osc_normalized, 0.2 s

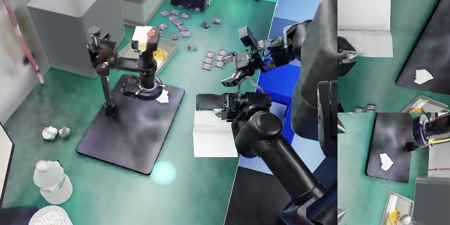R 259 -217 126, 81 14 -56, 16 -99 -1, 107. L 227 -63 112, 35 -44 -83, 21 -82 53, 8. Camera 221 593 889, 17 -60 -78, -96 -28 1

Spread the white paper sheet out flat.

[0.000, 0.000, 0.000, 0.000, 0.000, 0.000, -1.00, 0.041, -0.151, -0.089, -0.056, -0.014, 0.008, 0.89]
